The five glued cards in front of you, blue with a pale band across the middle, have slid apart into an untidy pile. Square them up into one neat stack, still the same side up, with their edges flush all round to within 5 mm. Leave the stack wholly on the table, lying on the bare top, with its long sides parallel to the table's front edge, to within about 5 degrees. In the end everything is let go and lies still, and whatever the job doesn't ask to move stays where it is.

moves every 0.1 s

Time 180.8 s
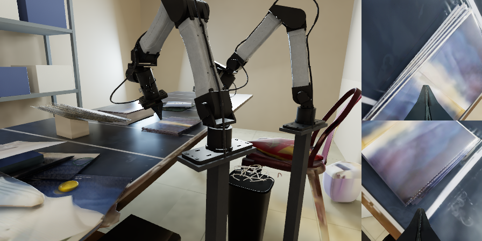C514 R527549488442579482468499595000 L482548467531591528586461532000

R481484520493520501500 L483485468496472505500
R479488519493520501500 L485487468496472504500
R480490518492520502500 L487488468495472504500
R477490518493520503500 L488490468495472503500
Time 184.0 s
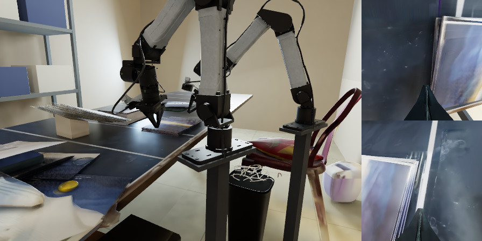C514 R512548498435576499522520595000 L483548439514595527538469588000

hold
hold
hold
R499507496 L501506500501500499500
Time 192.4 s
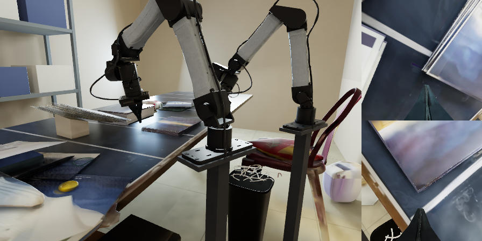C514 R532551488445580474449493586000 L465546449523597509597476511000

R491480479506474517500 L498500516500532502500
R488480479505475517500 L499501515500530502500
R486481480504477517500 L500501514500527501500
R485481482503480516500 L500501511500523501500
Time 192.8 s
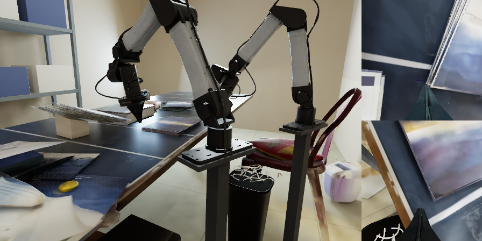C514 R532551483446577467434485573000 L463548454523597505596478484000

R487483488502485514500 L500499506499516500500
R487484489501487513500 L501498505499514500500
R487486490500488513500 L501498505499513500500
R486486488500487513500 L501499507499514500500
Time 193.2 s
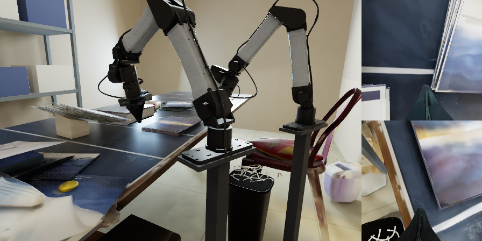C514 R531551481447576462427482566000 L462549457523597503594479472000

R486487488500487513500 L501500508499514500500
R486486488500487513500 L501500507499514500500
R487484491500490512500 L502499504499510500500
R487483494500493511500 L502497501499507500500
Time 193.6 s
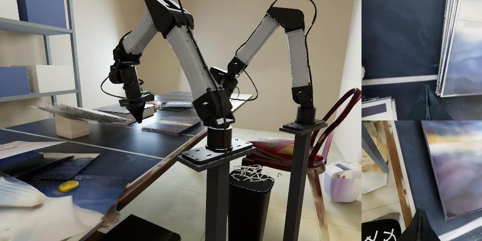C514 R531552479448575459423480560000 L462550459522597501591480463000

R487483496499495511500 L502497500499505500500
R487483497499496510500 L502497499498504500500
R488483497499496510500 L502496499498503500500
R488483498499496510500 L502496500
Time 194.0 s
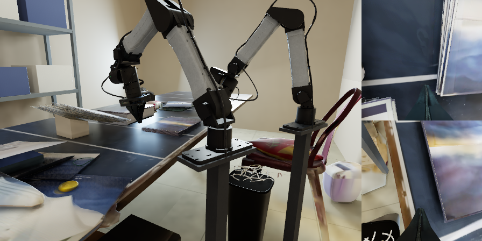C514 R530552478447574458422478559000 L462549459522598501590480461000

R489484498499496509500 L502497500
R491486499499497507500
R493489501500499505500 L501501498
R494490502501500503500
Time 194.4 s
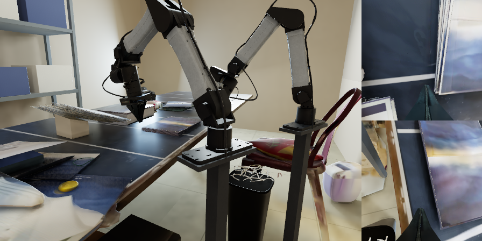C514 R528550477445570455422475557000 L462549459522597499589479460000

R496492503
R497494503
R499498502
R501502501
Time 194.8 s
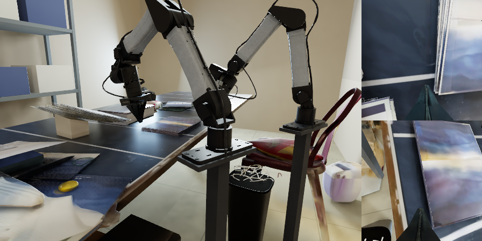C514 R527548478443569456422472557000 L462549459523597499589479459000

R502502500
R502502500
R502502500
R502502500
R502502500
R501502501
R501502501
R501502501
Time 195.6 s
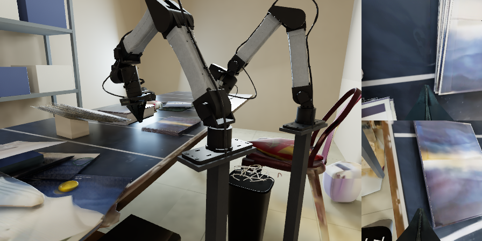C514 R527548478443569455422473557000 L462549459523597499589479459000

R501502501
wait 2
R499508501 L501505500500500499500
R498514501 L502510499
R498515501 L502511499
R499518501 L503513499
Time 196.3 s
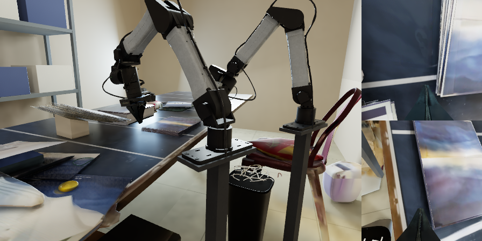C514 R527549478443570456422472557000 L462550459522598499589479459000

R500517500 L504514498
R501518499 L504514498499500498500
R502516499 L503512498
R502515499 L503511498
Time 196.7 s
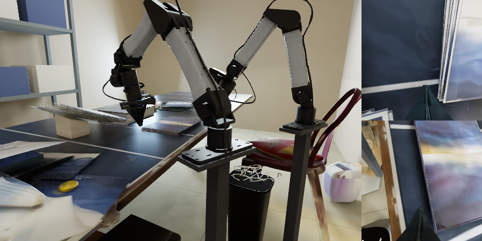C514 R526552478443569456422472557000 L462553459523597498589479460000

R502515499 L503510498
R502517499 L504511498
R503517498 L504511497
R503514498 L505510497
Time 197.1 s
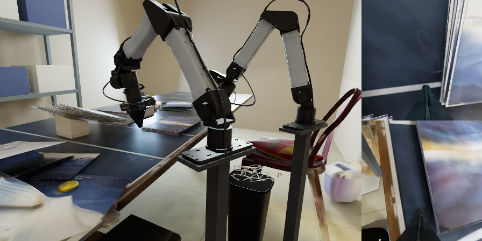C514 R526554478443569456422472557000 L462554459522597499589479459000

R503510499 L504508497
R502509498 L504506497
R503509498 L505506497
R503508498 L505506497
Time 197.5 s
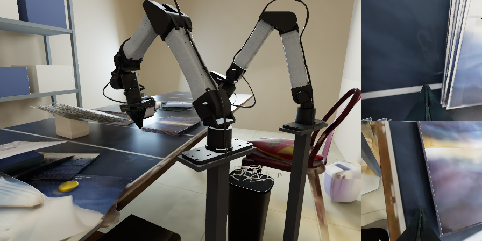C514 R526556478443569456423472557000 L462555459523597498589479459000

R502504499 L504505497
R502503499 L502503499
R502503499 L503503499
R502503499 L503503499
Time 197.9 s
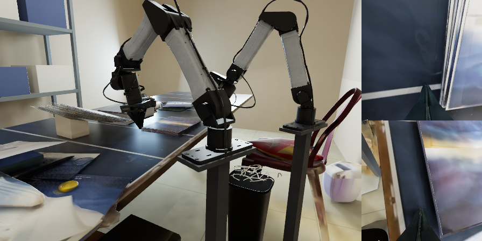C514 R526556478442569456423471557000 L462555459523597498589478460000

R502503499 L503503499
R503503499 L503503499
R503503499 L503503499
R503503499 L502503499
R503503499 L502503499
R503503499 L502503499
R503502499 L503501499
R502500499 L503499499
R499500502 L503499499
R496501505 L502499499
R492500508 L502499499
R489501511501501499500 L502499499
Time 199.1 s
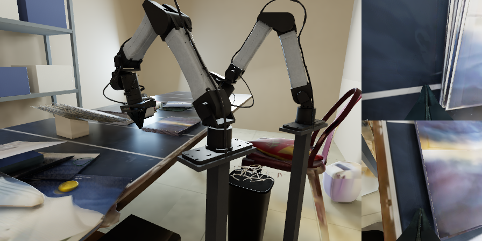C514 R524556479443568455422473557000 L462555459523597498589478460000

R489501512 L503499499
R489501514 L503499499
R489501516503501500500 L503499499
R489501517504502500500 L502499499
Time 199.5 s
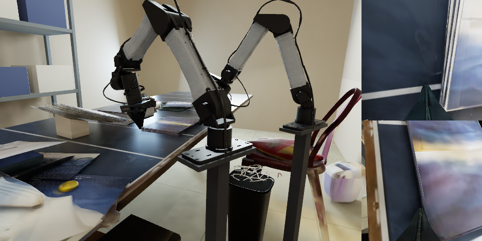C514 R521556480443567453422474557000 L462555459523597498589478460000

R489501518505502500500 L502499499
R488501518506502500500 L502499499
R488501519506502500500 L502499499
R489501520507502501500 L502499499
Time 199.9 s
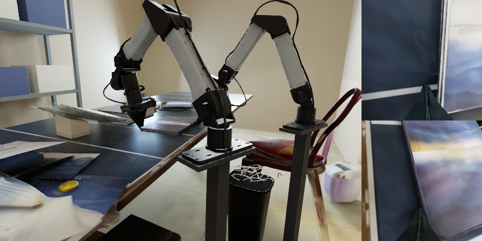C514 R519556481443567452422475558000 L463555459524597498589477460000

R489501520507502501500
R489501521507502501500
R490501520507502501500
R492501518507502501500
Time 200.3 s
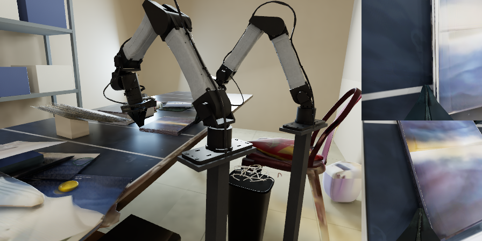C514 R518556483443567452422475558000 L463555458524597498589477460000

R494501516508501501500
R494501515508501501500
R494501515507501501500
R494501515507502501500
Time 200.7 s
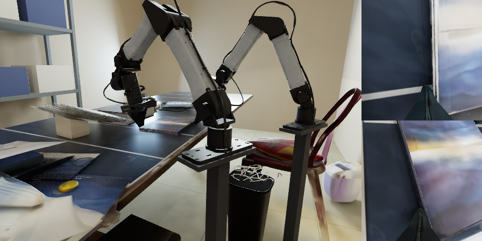C514 R517556483443567452422475558000 L463555458524597498589477460000

R494501515507502501500
R494501515507502501500
R494501515507502501500
R500501506504501501500
R506500498500500500500
R507495487501500500500
R509489477503500500500
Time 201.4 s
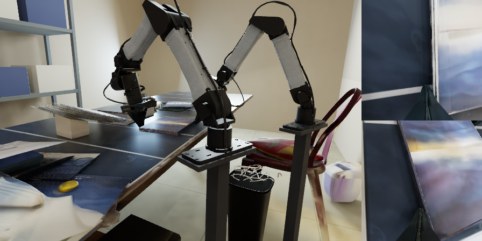C514 R518556482442566452423474558000 L463555458524597498588477460000

R503488467504501499500
R493487460503500499500
R487487472503501501500
R482485475502503503500
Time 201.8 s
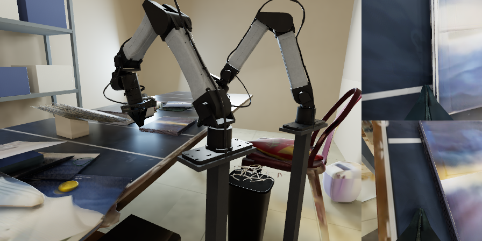C514 R519556469447569452420477556000 L463555458524597498588477460000

R480485474502504504500
R480484474502503504500
R478484469502502505500
R477484471502503505500
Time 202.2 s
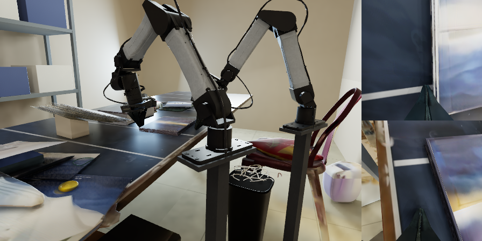C514 R516556459448571453420478556000 L463555458524597498589477460000

R478484477502503506500
R477485479501503506500
R476486484501503507500
R475486484501502507500
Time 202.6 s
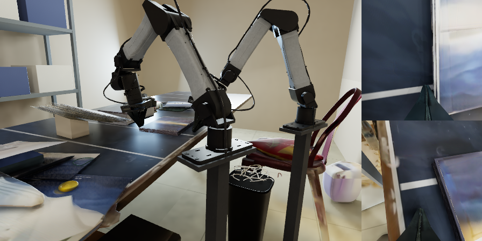C514 R514556451447571454420478556000 L463555458524597498589477460000

R477487487501502506500
R479489490500501506500
R482492493500501506500 L500500500
R483493493500501506500
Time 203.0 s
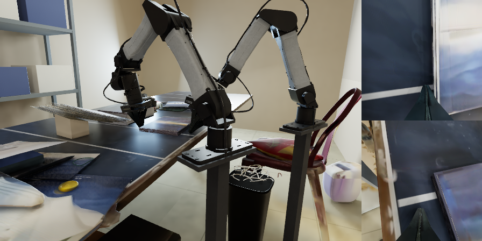C514 R511556448446570454421476557000 L463555458524597498589477460000

R485495493501501505500 L500501500
R487498495501501504500
R490501497501500503500 L501502500500500499500
R492503498 L501502500
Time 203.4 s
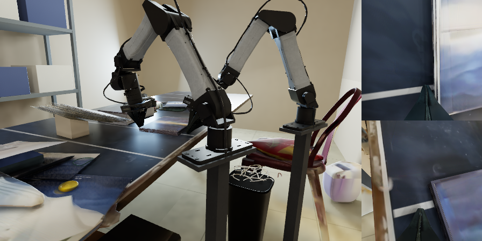C514 R508556446443568454422474557000 L463555459524597498589477459000

R494503499 L501502500
R496503499 L501502500
R498503500 L501502500
R498503500 L501502500
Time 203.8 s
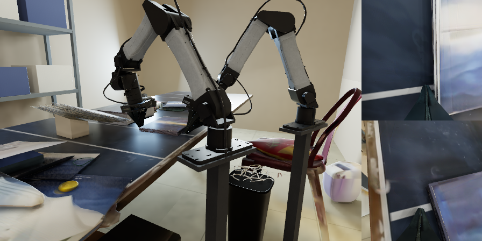C514 R507556446442567454423473557000 L463555459524597498589477459000

R499503500 L501502500
R499503500 L501502500
R499503500 L501502500
R499503500 L501502500
R499504500 L501502500
R499503500
R499503500
R499503500
R499503500
R499503500
R499503500
R499503500
R499503500
R499503500
R499503500
R499503500
R498502500 L501501500
R498501500 L501500500499500498500
R494501502 L501500500498500497500
R489501504 L501500500498501496500
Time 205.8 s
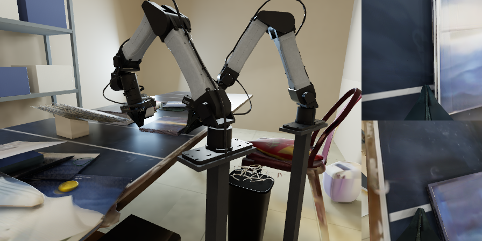C514 R507556446442567454423473557000 L463555459526597497588475460000

R486501506502501499500 L502500500498501496500
R485501507503502499500 L502500499498501495500
R486502508503502499500 L504501498498501495500
R486502508503501499500 L507501497498501494500
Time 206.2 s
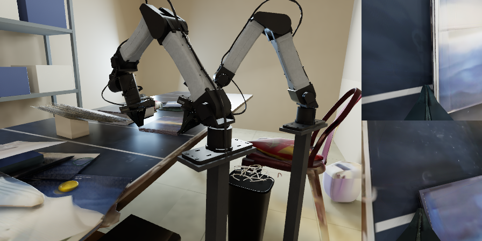C514 R503556446443567454422473557000 L463555459530595496587471460000

R486502509503501500500 L510501495497501493500
R488502510503502500500 L512501493496501493500
R489502511504502500500 L514501491496501492500
R488502512504502501500 L516501490495501492500
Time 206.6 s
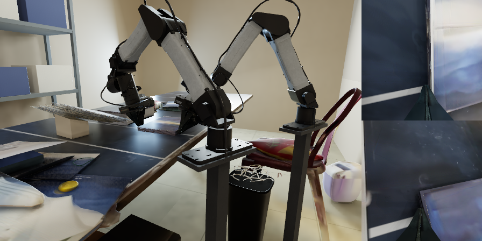C514 R501556446444568452422475557000 L463555459532595496586469460000

R486502513505502501500 L519501489494501491500
R484502513505503502500 L522502487493501490500
R484501514506503503500 L522502487493501490500
R485501514506503504500 L522502487493501490500
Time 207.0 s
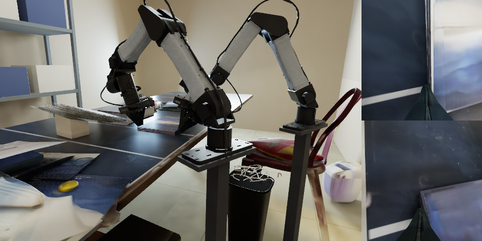C514 R501556446446568451421477556000 L463555459533594496586469459000

R485501515507504504500 L522502487493501490500
R485502515507504504500 L522502486493501490500
R485502515507504504500 L522502487493501490500
R485502515507504505500 L522502487493501490500
R485501515507504505500 L522502487493501490500
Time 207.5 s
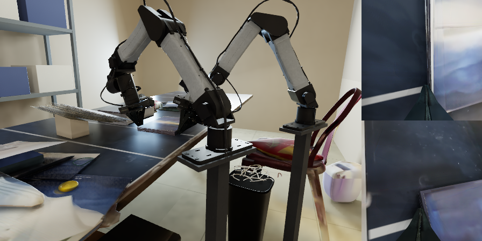C514 R501556446446568451421478556000 L463555459533594496586468459000

R485502515507504505500 L522502487494501490500
R485502515507504505500 L522502487494501490500
R495501507503502502500 L509501494497500495500
R503500499500500500500 L496500502500500500500
R507498497 L493498504
R510497496 L490496505
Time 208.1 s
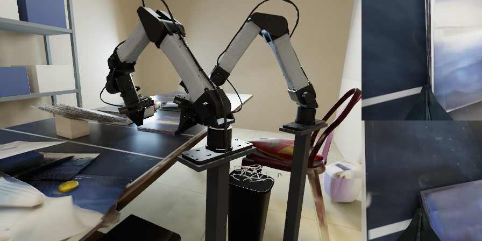C514 R501556446445568451421477557000 L463555459535594495585467459000

R516487504503500498500 L489486507504500500500
R520477508505499496500 L489475508507500500500
R524469514507498495514 L490466509510500499514
R523461517508496497509 L491459509511500498509
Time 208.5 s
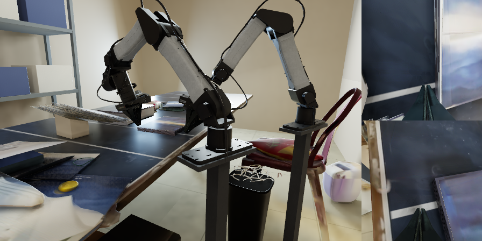C514 R509554447451574453419482556006 L459551462536593501585468457007

R523456523508496500533 L493458512513500496533
R524455527509496501525 L495458515515500495525
R523458528509496501540 L495461517515500494540
R522463525508495501532 L497467516513500493532
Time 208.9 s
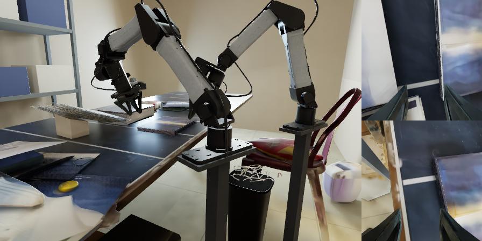C514 R516546454455578457418482554047 L456543467539591514584471454047

R519467521507495501520 L499474514511501494520
R510471513505495503500 L501481508507501495500
R505470511505496504531 L502482506506501496532
R501469510505496506531 L500481505506500497531
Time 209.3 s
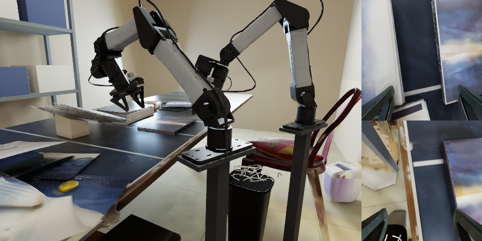C514 R524544459462583459415486551089 L455539471544587522582471451089

R500468512505497507517 L499481505506500498517
R498467511504497508500 L498482504505500498500
R497468510504497508500 L499484504505500498500
R496469509504497508500 L499485504504500498500
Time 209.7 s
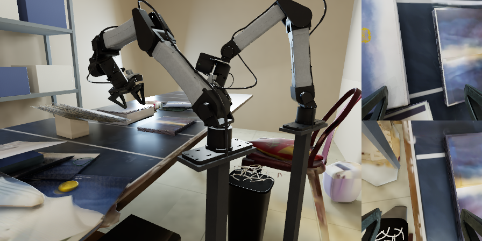C514 R526541462464584461414486550097 L454537473546585526581472449097

R495470509504498508500 L500485503504500499500
R495470509504498508500 L499484503504500499500
R494470508503498508500 L499485501503499499500
R492471507503498509500 L499487500
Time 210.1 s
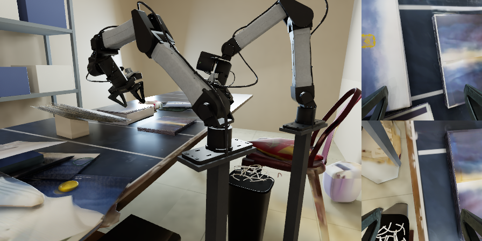C514 R528540463465585462414487550097 L454535474547583528581472448097

R490473505503498509500 L500489499
R490474504503498509500 L500490499
R489474504503498509500 L500490499
R489474503502498510500 L500490499
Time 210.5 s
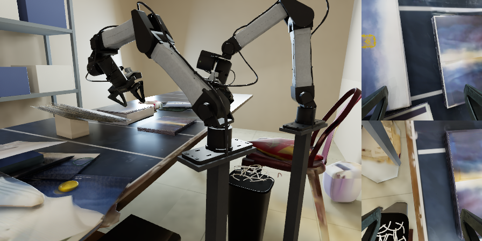C514 R528538464464585462414485549097 L454535474548583529581471449097

R490477503502498509500 L500491499
R494486502501499506500 L500493499
R496495501 L499493500
L499493500
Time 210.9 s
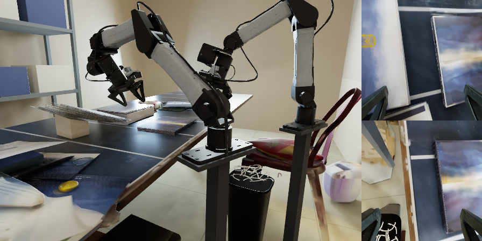C514 R526533465459584463415479547097 L454534474548583529581471449097

L499494501
R498501499 L500496500
R498501499 L500496500
L500497500
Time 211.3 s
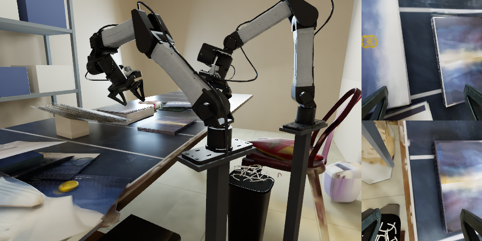C514 R525533465458583464415478547097 L454534474548583529581471449097

L500497500
L500497500
L500497500
L500498500
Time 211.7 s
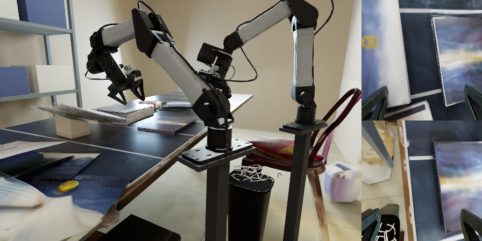C514 R525533465458583463415478547097 L454533474547583529581472449097

R501502499
R501502499
hold
R501502500
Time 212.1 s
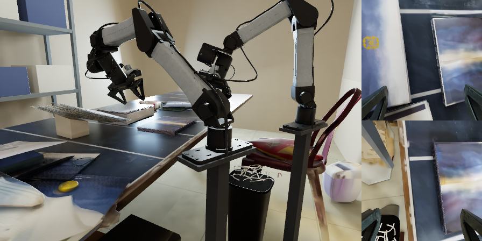C514 R525533465458583463415478547097 L454533474547583530581472449097

hold
hold
hold
hold
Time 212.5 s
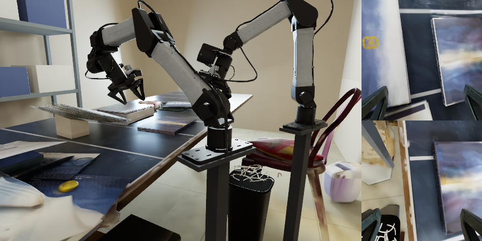C514 R525533465458583463415478547097 L454533474547583529581472449097

hold
hold
hold
hold
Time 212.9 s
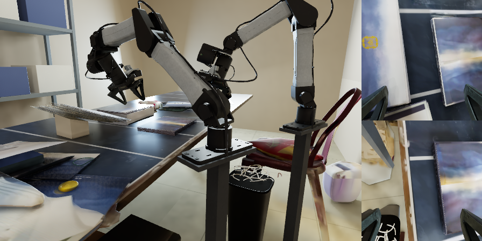C514 R525533465458583463415478547097 L454533474547583529581472449097

done
